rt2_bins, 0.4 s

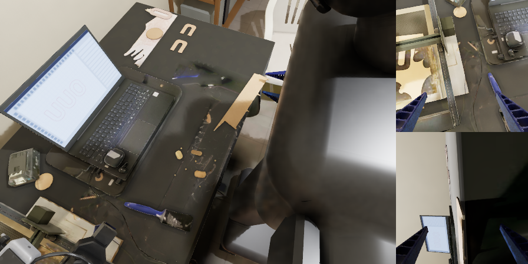R 62 -434 2, 97 -18 -16, -16 3 -99, 103. L 350 316 216, 57 -17 -80, -26 -97 2, 103. Camera 132 204 698, 15 -42 -90, -94 -35 0

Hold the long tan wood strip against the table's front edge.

0 130 128 128 128 128 128 102 124 115 122 129 142 134 27
